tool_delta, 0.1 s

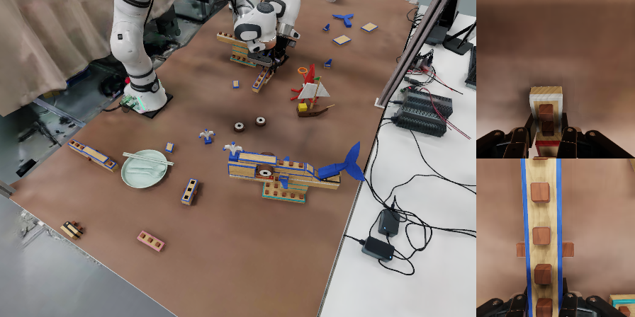R 144 849 1143, 12 98 18, -88 2 47, 32. L 174 883 1199, -26 84 -47, 88 0 -48, 31. Camera 901, -1 82 57, 100 1 0

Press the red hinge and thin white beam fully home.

R498500500502519499468 L524491513502504499469
